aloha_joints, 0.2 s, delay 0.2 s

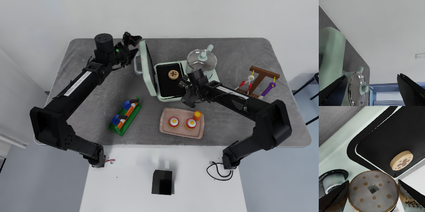R joints 31 84 54 -19 10 -124, 357 -127 116, 63 15 -76, 33 84 44, 60. L joints -18 82 69 1 18 -72, 432 116 318, 80 -56 -23, 6 -31 95, 62. Camera -177 5 860, 49 2 -87, 2 -100 -1
[-0.311, 1.431, 1.206, 0.014, 0.322, -1.264, 0.70, 0.538, 1.462, 0.945, -0.326, 0.172, -2.161, 0.68]

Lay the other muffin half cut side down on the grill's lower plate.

[-0.033, 1.409, 0.796, 0.655, 0.736, -1.583, 0.59, 0.668, 1.693, 1.092, -0.219, 0.403, -2.544, 0.65]
